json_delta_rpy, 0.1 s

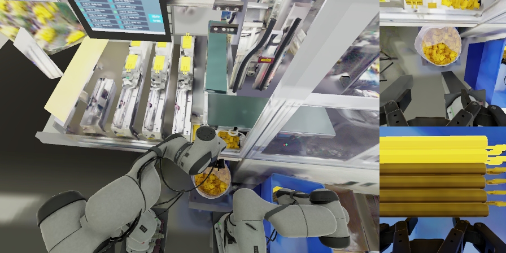R 190 -699 -281, 21 -4 -98, -17 -98 0, 65. L 238 -92 280, -2 -14 -99, -5 -99 14, 88. Camera -86 3 1206, 52 2 -85, 6 -100 2

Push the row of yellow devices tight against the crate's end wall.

{"right": {"position": {"x": -7.0, "y": 1.5, "z": 11.9}}}
